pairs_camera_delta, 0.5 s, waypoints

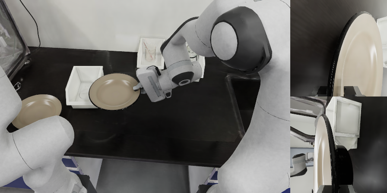R -37 -29 884, -93 30 20, 35 58 74, 6. L -609 95 910, 64 27 72, 66 -67 -34, 15. Camera 811, 1 -67 -75

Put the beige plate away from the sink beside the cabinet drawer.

R: position x=+0 y=+0 z=+0 grip=-6 | L: position x=-2 y=+7 z=+13 rotation rx=-1.4 ry=-1.1 rz=+3.0 grip=+21
